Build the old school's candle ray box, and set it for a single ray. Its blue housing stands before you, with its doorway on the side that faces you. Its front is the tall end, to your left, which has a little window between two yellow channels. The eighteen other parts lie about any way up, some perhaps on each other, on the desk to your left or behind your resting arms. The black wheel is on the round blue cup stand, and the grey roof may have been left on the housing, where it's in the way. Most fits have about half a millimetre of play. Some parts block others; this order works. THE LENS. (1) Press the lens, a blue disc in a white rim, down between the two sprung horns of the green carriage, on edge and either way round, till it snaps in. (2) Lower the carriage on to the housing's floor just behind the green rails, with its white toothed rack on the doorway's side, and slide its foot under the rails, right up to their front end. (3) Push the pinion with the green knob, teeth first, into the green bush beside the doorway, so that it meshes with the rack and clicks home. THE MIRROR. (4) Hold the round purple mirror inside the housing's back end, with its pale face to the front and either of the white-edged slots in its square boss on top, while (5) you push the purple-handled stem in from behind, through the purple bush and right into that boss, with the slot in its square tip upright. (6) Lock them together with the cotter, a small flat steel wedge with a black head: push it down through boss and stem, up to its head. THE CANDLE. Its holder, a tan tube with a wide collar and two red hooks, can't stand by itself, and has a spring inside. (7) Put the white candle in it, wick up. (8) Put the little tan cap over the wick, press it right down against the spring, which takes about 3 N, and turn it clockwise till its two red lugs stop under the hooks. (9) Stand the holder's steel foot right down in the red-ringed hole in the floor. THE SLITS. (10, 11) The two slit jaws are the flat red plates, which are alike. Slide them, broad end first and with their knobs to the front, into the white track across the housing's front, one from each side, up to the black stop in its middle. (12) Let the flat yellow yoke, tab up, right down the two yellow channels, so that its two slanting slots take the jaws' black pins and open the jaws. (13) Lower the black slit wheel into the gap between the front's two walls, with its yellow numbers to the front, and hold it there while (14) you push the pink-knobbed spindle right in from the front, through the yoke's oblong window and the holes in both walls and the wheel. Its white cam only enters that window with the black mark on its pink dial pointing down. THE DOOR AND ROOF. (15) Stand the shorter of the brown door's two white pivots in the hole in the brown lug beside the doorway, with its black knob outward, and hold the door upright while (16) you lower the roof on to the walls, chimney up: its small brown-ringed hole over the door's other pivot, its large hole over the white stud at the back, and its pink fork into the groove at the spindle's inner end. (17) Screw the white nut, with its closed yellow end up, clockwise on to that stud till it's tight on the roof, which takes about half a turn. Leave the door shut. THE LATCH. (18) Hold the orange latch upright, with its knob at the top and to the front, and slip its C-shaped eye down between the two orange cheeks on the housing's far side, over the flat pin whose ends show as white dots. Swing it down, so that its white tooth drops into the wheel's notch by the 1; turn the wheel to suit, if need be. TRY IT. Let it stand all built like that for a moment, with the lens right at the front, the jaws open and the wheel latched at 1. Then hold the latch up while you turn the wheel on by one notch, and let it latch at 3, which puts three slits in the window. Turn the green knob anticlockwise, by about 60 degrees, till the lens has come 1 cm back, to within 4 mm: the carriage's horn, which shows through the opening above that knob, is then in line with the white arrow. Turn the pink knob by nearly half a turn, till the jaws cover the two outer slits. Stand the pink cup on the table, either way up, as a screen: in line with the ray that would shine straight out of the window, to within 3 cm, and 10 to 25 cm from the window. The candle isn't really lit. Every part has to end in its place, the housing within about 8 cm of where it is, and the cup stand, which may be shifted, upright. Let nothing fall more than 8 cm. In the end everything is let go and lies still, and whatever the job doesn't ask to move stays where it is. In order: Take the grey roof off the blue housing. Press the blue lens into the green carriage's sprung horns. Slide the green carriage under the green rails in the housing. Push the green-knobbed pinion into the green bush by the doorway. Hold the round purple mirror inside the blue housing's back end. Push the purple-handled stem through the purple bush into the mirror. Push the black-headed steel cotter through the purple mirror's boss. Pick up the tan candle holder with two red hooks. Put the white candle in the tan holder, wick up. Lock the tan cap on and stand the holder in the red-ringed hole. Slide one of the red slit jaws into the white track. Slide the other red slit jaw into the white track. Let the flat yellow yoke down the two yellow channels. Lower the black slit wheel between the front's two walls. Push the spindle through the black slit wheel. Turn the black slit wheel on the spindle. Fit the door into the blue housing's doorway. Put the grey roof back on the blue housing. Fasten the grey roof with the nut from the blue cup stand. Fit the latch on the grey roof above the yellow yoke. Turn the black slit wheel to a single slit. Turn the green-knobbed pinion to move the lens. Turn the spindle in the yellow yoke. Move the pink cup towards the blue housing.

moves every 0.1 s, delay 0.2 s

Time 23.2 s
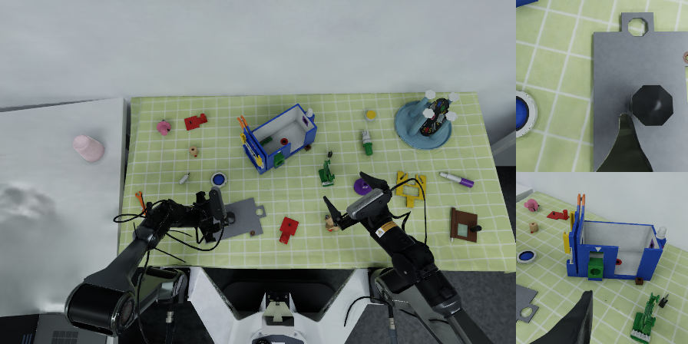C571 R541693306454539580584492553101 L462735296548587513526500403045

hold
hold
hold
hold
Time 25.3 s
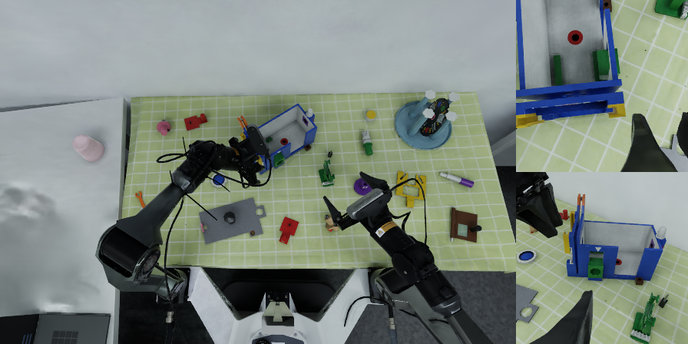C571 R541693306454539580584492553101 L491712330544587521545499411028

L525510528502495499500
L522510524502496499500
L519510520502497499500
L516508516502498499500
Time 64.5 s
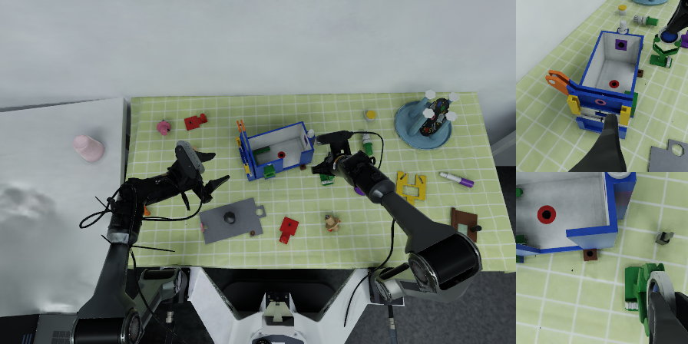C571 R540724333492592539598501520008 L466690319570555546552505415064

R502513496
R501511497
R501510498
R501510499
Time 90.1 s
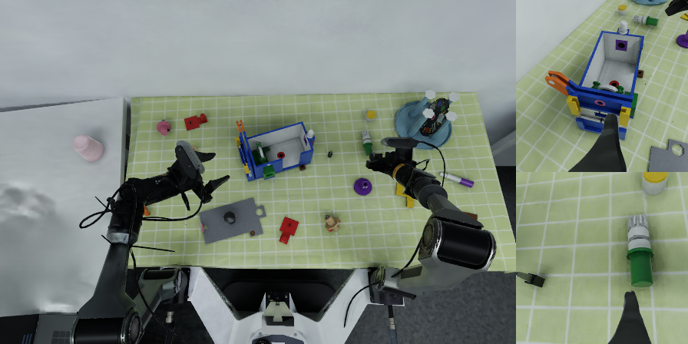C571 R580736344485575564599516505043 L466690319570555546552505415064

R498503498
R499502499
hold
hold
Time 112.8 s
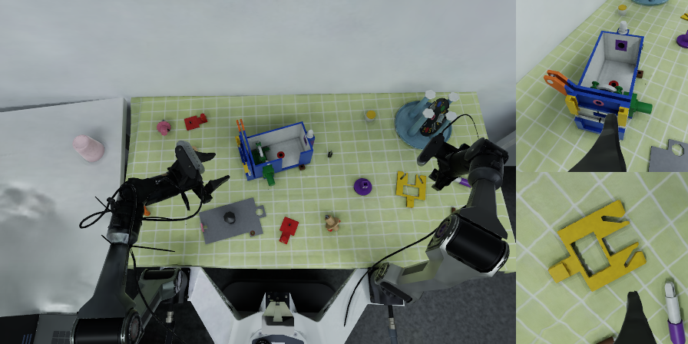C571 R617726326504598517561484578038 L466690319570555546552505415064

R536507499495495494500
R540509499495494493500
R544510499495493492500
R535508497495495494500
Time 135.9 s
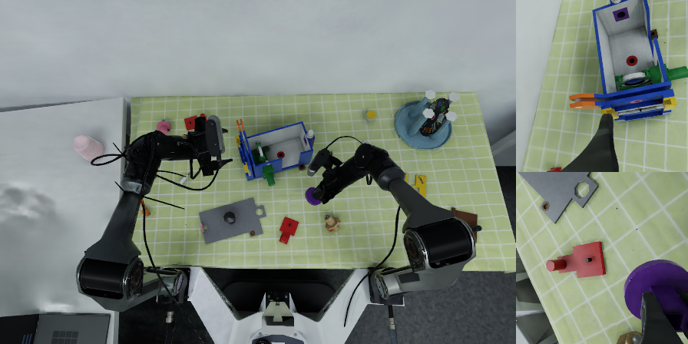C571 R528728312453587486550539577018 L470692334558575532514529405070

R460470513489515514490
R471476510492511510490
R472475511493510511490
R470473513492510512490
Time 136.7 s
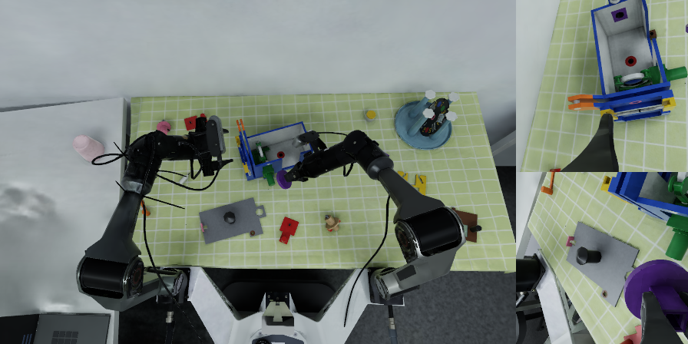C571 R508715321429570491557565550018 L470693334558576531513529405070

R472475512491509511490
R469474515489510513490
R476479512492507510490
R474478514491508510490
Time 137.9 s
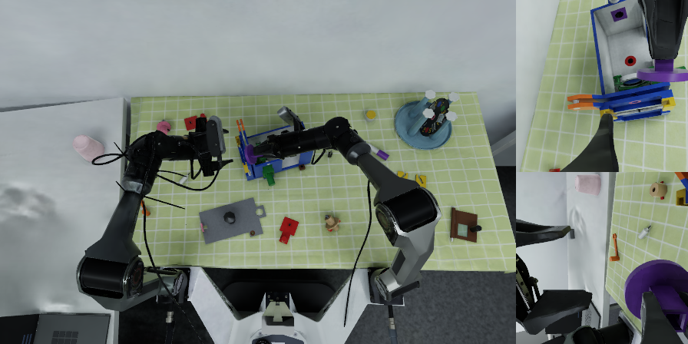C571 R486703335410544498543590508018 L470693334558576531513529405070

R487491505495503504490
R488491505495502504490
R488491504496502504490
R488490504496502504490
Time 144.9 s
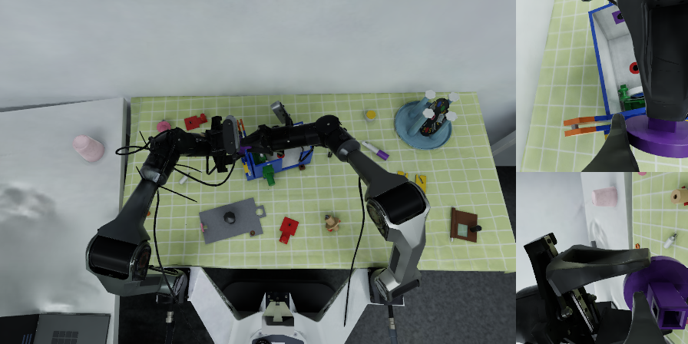C571 R479700338407536500536593494030 L477702339558576530510530405055

R514496499
R513497499
R513497499
R512497499
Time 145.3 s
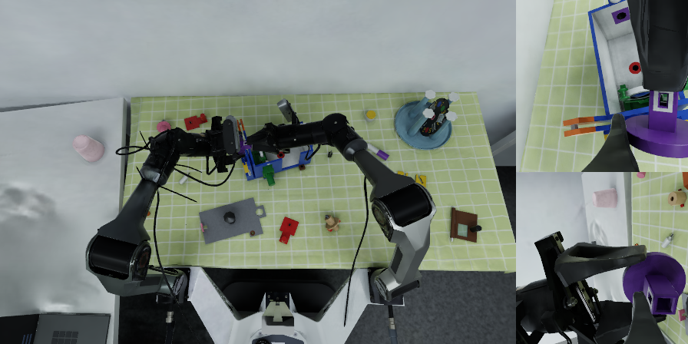C571 R483699339407536501536593495030 L477702339558576530510530405055

R512497499
R512497498
R510497498
R507498499
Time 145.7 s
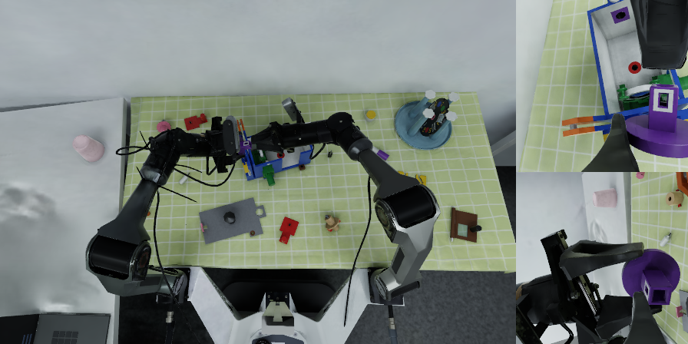C571 R486698339407536501536593495030 L477702339558576529510530405055

R505499499
R504500499
R504500499
R504500499
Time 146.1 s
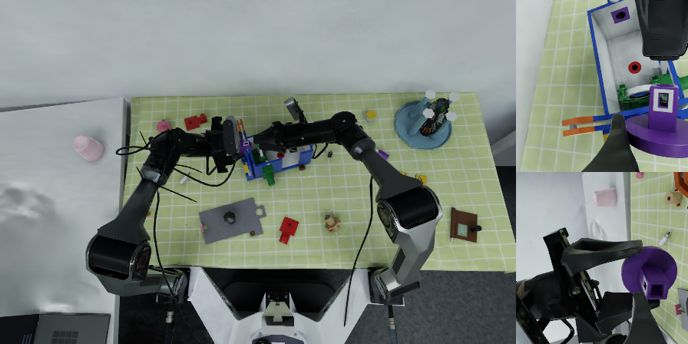C571 R488697339407536501536593495030 L477702339558576529510530405055

R503500499
hold
hold
hold
hold
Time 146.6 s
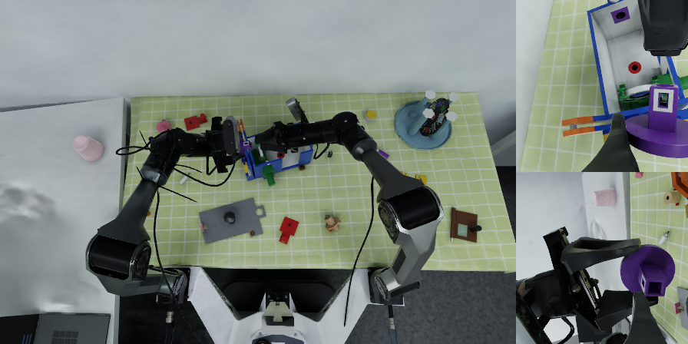C571 R489697339407536501536593494030 L477702339558576529510530405055

hold
R511504504495504499500
R522508508492508499500
R533513510488512499500
R537515511486514499500
R528511508489511499500
R528510508489512500500
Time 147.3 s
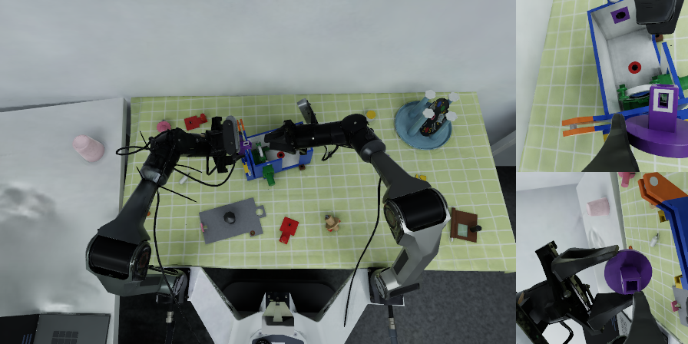C571 R497700340407537506536592482030 L477702339558576529510530405055

R531511508488514500500
R525509507490511500500
R528511507489513501500
R532513507488515501500
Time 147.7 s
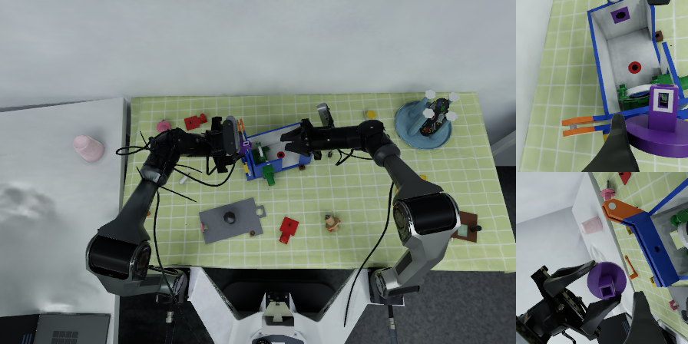C571 R507704342409539512533588465030 L477702339558576529510530405055

R526510506491512500500
R528511506490513500500
R532512505488515501500
R525511504490512500500
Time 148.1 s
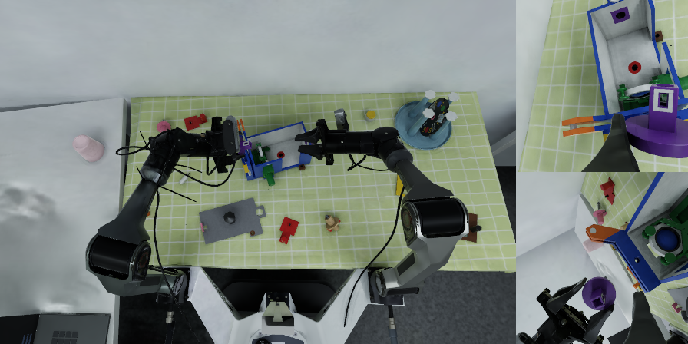C571 R517707342411541520527583451030 L477702339558576529509530405055

R528512505489513500506
R532513504488514501506
R539516503485517501500
R542519503484518500500
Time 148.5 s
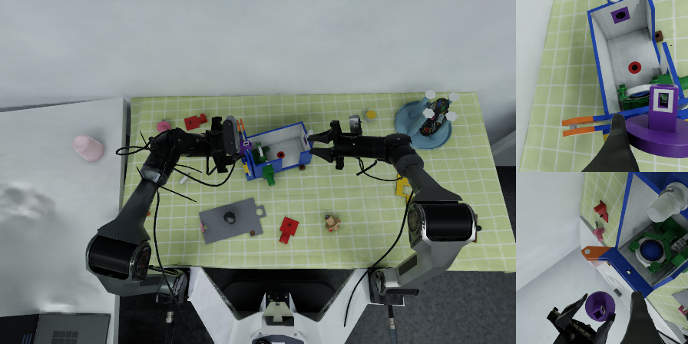C571 R526711343413542527518576438034 L477702339558576529509530405055

R542519503484518500500
R542519503484517500500
R529513503489512500500
R529514503489512499500
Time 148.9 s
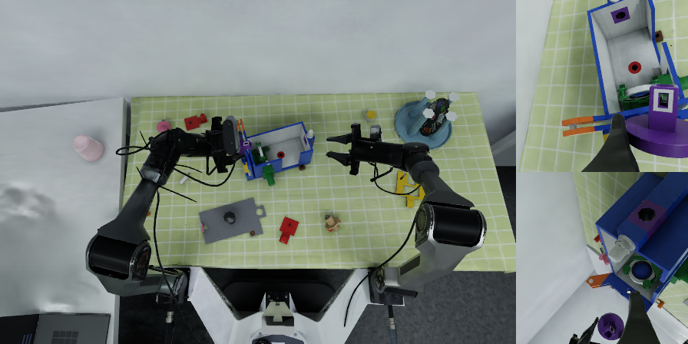C571 R540716343419546535503564423036 L477702339558576529509530405055

R533516504487513499500
R526514503489511499500
R528515503488512500505
R533518504486513500505
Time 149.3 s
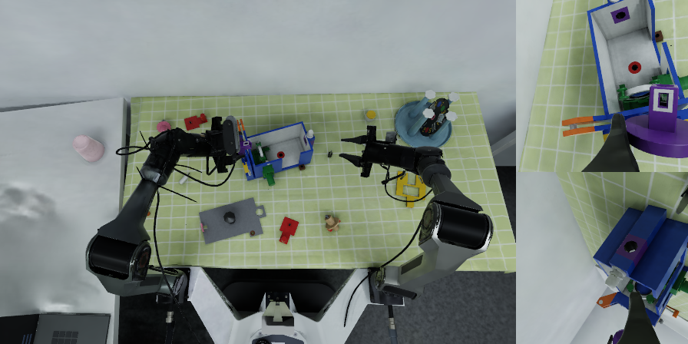C571 R550719343424551540492554416036 L477702339558576529510530405055

R540521505483516500500
R544522506482517500500
R531515506488512500500
R531515506488512500500
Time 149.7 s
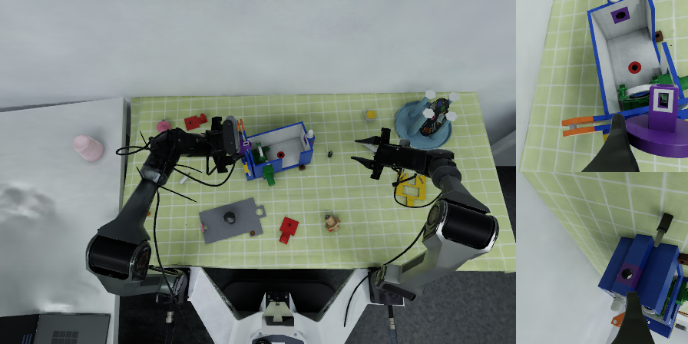C571 R560723343429556543478540411040 L477702339558576529510530405055

R535516505487514500500
R528513505490511500500
R531514504489512499500
R535516504488514499500
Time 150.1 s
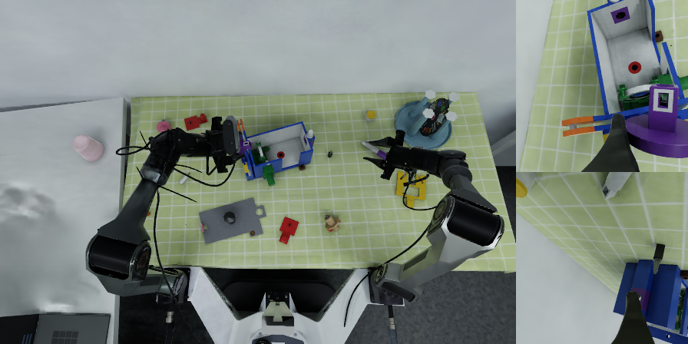C571 R571727343435562544465527410040 L477702339558576529510530405055

R529513504490511499500
R530514504490512500500
R530514503490511500500
R530514503490512500500
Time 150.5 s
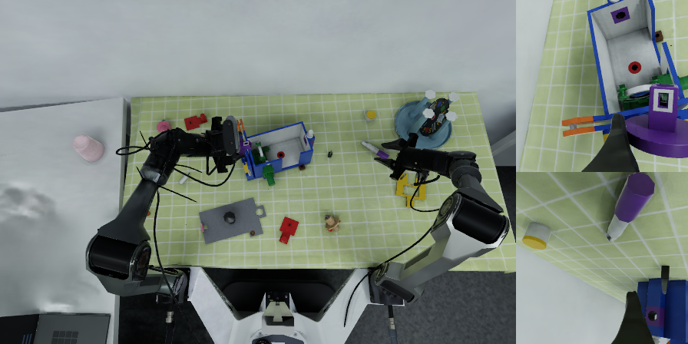C571 R580731343440567544454516413040 L477702339558576529510530405055

R522510503493509499500
R518509503495507499500
R517508503495506499500
R518509503495507499500
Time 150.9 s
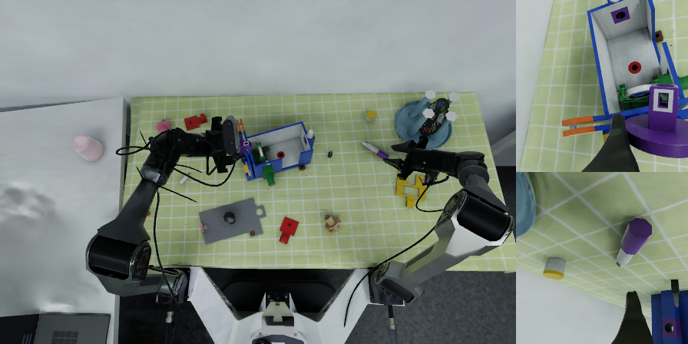C571 R587734343444570544445508417040 L477702339558576529510530405055

R517508502495506499500
R515508502496506499500
R513507503497505499500
R513507503497505499500
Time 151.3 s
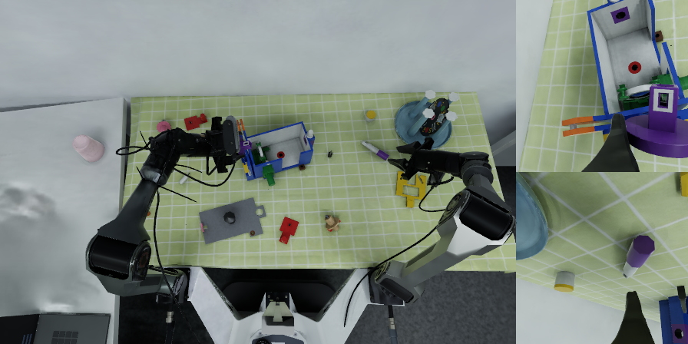C571 R591735342447572544440504420040 L477702339558576529510530405055

R513507503497505499500
R512507503497504499500
R509506504498503499500
R506505504
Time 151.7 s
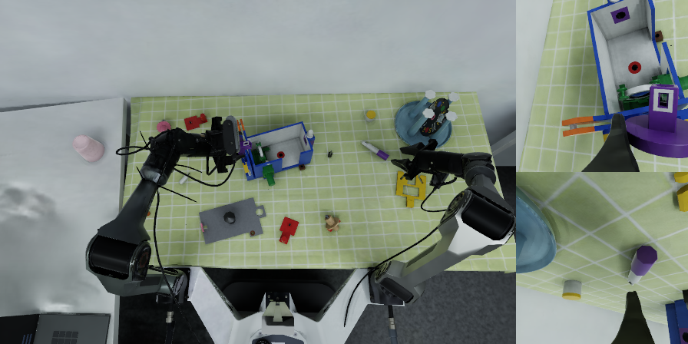C571 R594736342448573544437502422040 L477702339558576529510530405055

R505504504
R505504504
R505504504
R504503503
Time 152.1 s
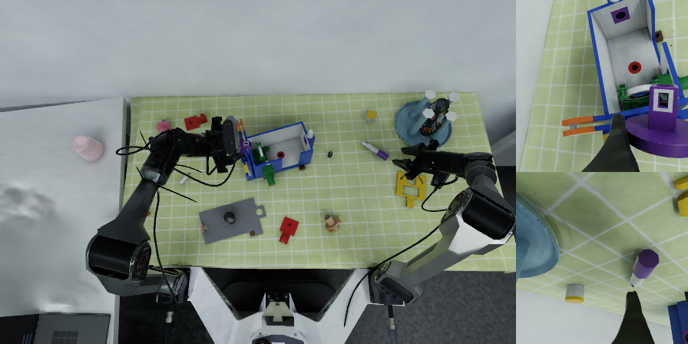C571 R595736342449574544436501423040 L477702339558576529510530405055

R502502502
hold
hold
hold
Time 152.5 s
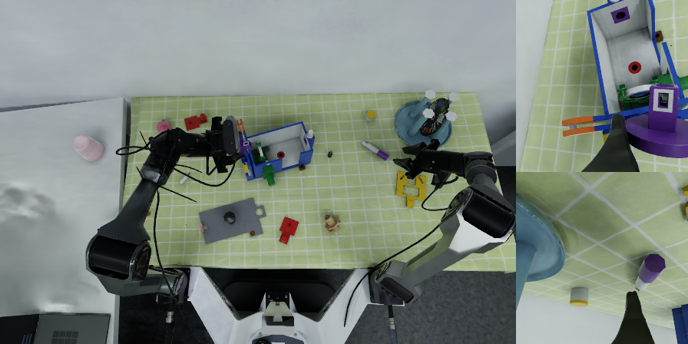C571 R596737343450574544435501424040 L477702339558576529510530405055

hold
R493507503
R486514507500499500500
R487513506
R484514505
R484514504
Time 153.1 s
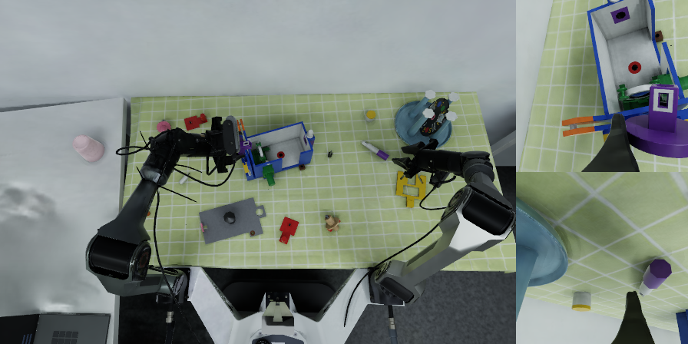C571 R595739344451575544435502424040 L477702339558576529509530405055

R485514504
R487511502
R489510502
R490509502
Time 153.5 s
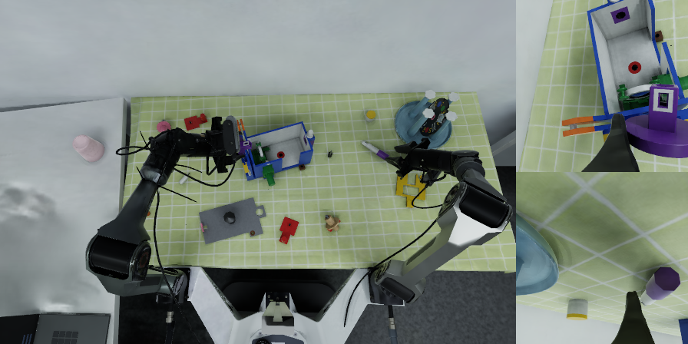C571 R592743346451575544435502424040 L477702339558576529509530405055

R490509502
R490508501
R490507501
R491507501501499502500
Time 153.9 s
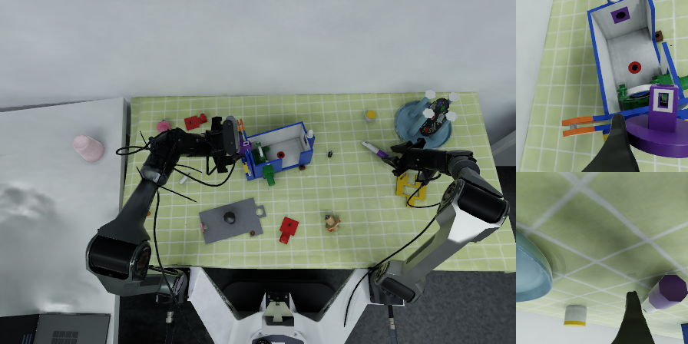C571 R590746348451575544435502424040 L477702339558576529509530405055

R492506500
R493504499
R494502498
R494502497
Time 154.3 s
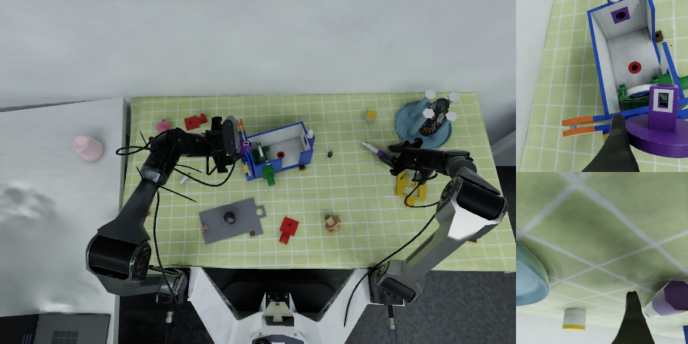C571 R589748349450574545435502424040 L477702339558576529510530405055

R494502497
R494502497
R496501498
R498500499
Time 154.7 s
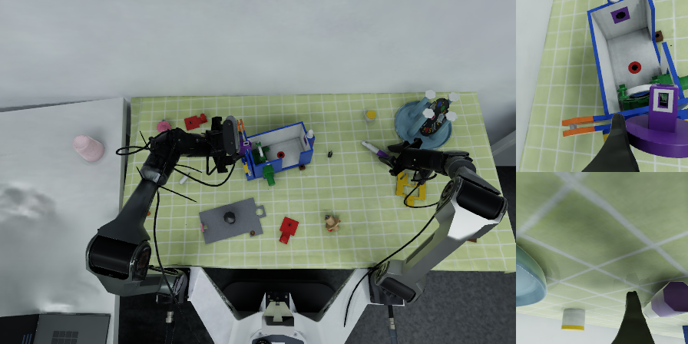C571 R589748349450574545435502424040 L477702339558576529510530405055

R499500499
hold
hold
hold
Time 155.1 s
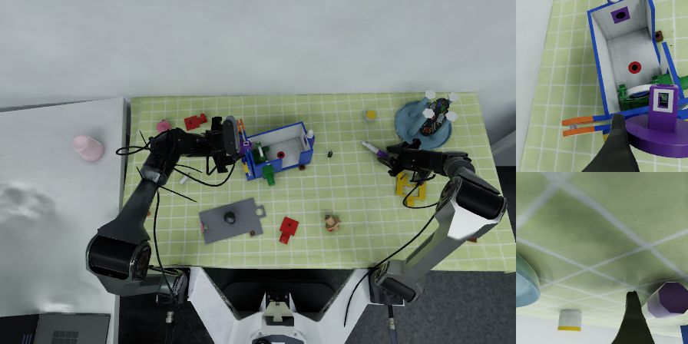C571 R588748348449574544435501424040 L477702339558576529510530405055

hold
R504494496
R509487492
R512482489
R515479488
R515478487
R515478487
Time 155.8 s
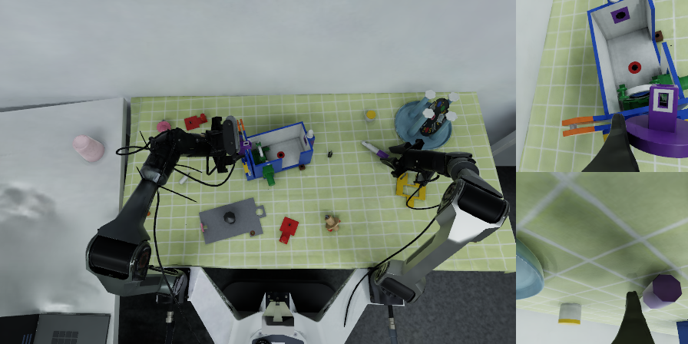C571 R590745347449574544436502423040 L477702339558576529510530405055

R511484491
R507490496
R504494499
R504494500
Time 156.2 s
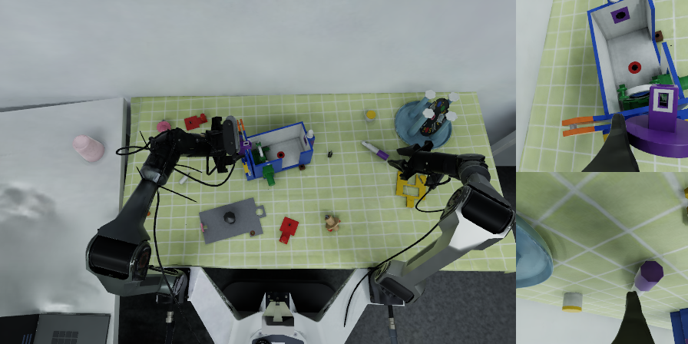C571 R593740343449574544436501423040 L477702339558576529510530405055

R504494500
R504494500
R504495501
R503497501
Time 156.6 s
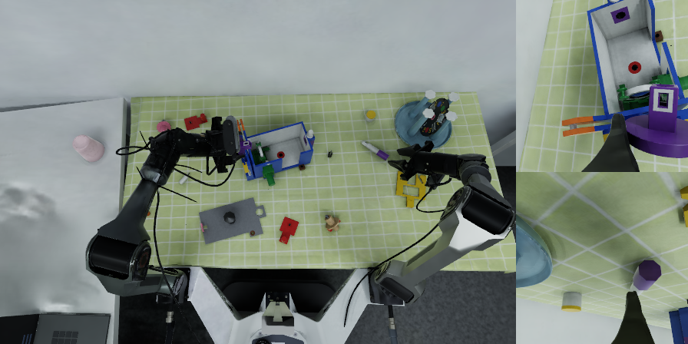C571 R593740343448574544436501423040 L477702339558576529510530405055

R502498501
hold
hold
hold
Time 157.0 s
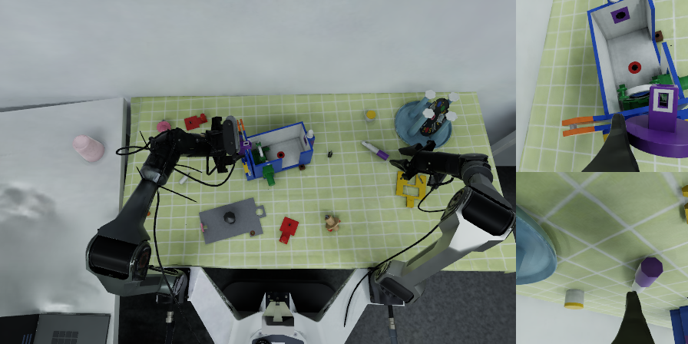C571 R594739343449574544436501423040 L477702339558576529510530405055

hold
R493507505
R488512510
R489512509
R488515510
R488516509
R489517509
R491514507
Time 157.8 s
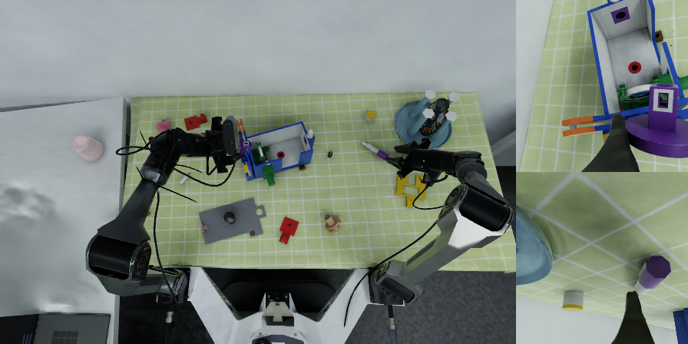C571 R591741346449573544436501424040 L477702339558576529509530405055

R492513506
R493512505
R493512505
R494511504
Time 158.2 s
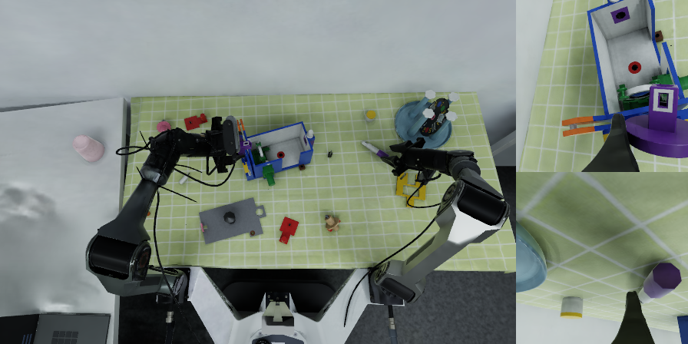C571 R589744348449573544435501424040 L477702339558576529510530405055

R494511504
R494511504
R495510503
R497508502
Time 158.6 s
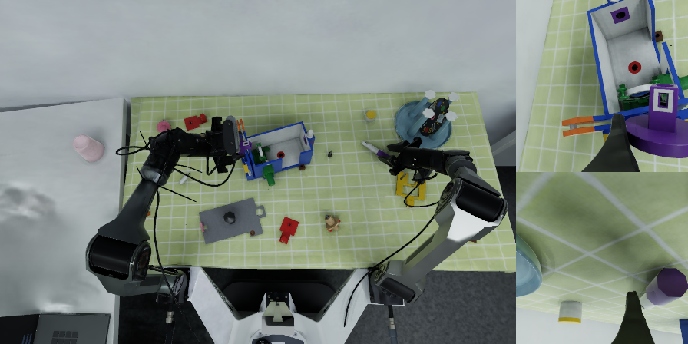C571 R588746349449573545435501424040 L477702339558576529510530405055

R497507502
R498506502
R498506501
R498506501
R498504501
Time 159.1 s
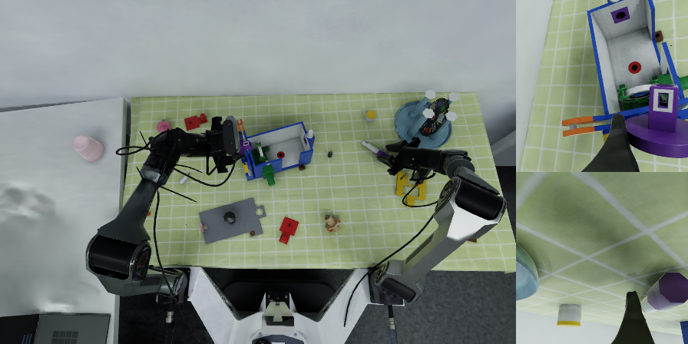C571 R587747349449574544435501424040 L477702339558576529510530405055

R498503501
hold
hold
hold
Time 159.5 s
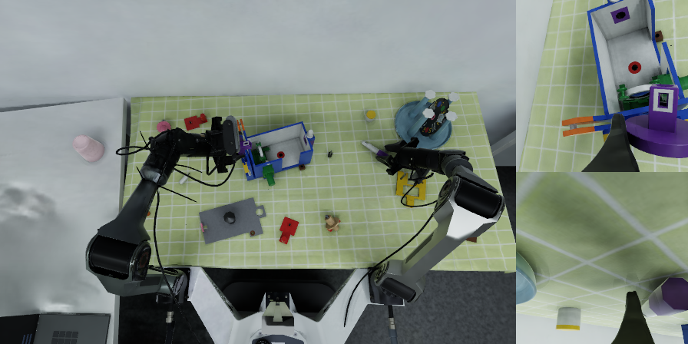C571 R587748350449574544435501424040 L477702339558576529510530405055

hold
R500500499
R499500498
R499500498
R499500498
R499500498500500499495
R499500498500500499495
R499500498500500500493
R500498499500500500493
R500498500500500500493
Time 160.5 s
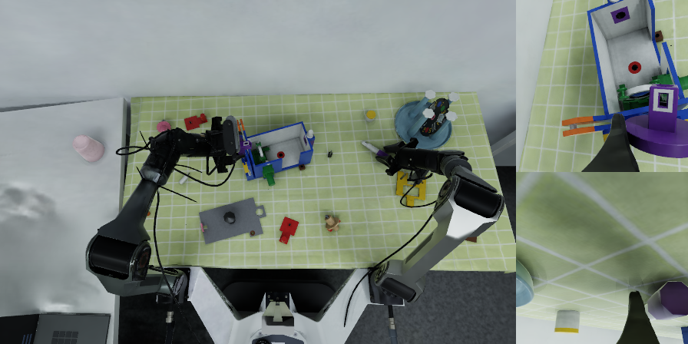C571 R586749349449574544435501424035 L477702339558576529510530405055

R500498500500500500493
R500499500500500500493
R500499500500500500493
R500500500500500500493
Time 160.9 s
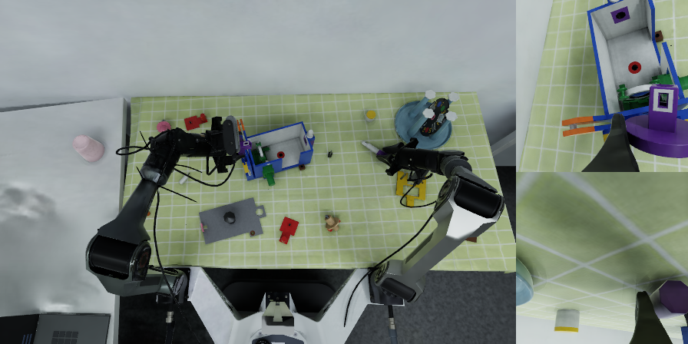C571 R586748349450574544435502424025 L477702339558576529510530405055

R500500499500500500493
R500500499500500500493
R500500500500500500495
R500500500500500500495
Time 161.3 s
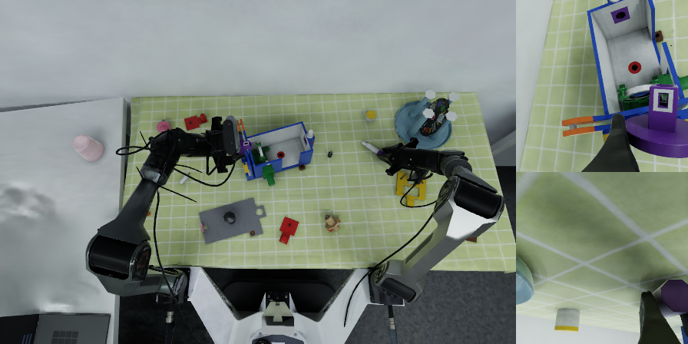C571 R586748349450574544435502424020 L477702339558576529510530405055

R500500500500500500507
hold
hold
hold
